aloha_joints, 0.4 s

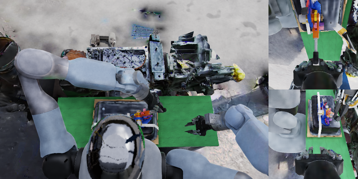R joints -39 -46 -17 130 49 16 -50, 199 -298 710, 2 45 -89, 100 3 4, 26. L joints 116 73 -89 -114 72 -25 -15, 282 -175 734, -15 -59 -80, 99 -7 -13, 20. Camera -28 -38 1726, 38 1 -92, 6 -100 1
[2.025, 1.277, -1.561, -1.985, 1.256, -0.436, -0.261, 0.19, -0.686, -0.799, -0.300, 2.277, 0.851, 0.281, -0.871, 0.25]

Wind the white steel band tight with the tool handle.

[2.049, 1.325, -1.564, -1.954, 1.231, -0.442, -0.236, 0.00, -0.686, -0.799, -0.300, 2.277, 0.851, 0.281, -0.871, 0.25]
